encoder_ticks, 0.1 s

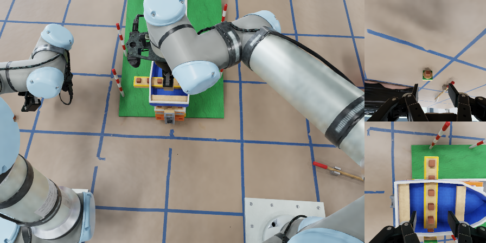R joints 121 -84 102 -116 -95 -61, 424 5 223, 15 1 -99, 99 2 15, 59. L joints -80 -98 -128 -56 131 71, 379 483 93, -27 61 -74, -91 -41 -1, 59. Camera -4 -44 900, 39 1 -92, 5 -100 1
3420,1095,3211,723,967,1352,59,1137,931,597,1415,3538,2852,59

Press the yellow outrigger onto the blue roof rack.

3420,1096,3211,723,967,1352,59,1151,916,571,1475,3560,2895,59
